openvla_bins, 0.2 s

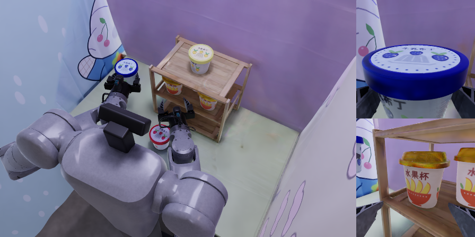R -18 -72 1150, -13 -76 63, 99 -10 7, 81. L -207 -182 1174, 10 -73 68, 99 9 -6, 74. Camera 1107, 0 -56 -83

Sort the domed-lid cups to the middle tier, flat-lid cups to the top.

123 149 123 128 126 125 255 133 122 107 129 129 130 216
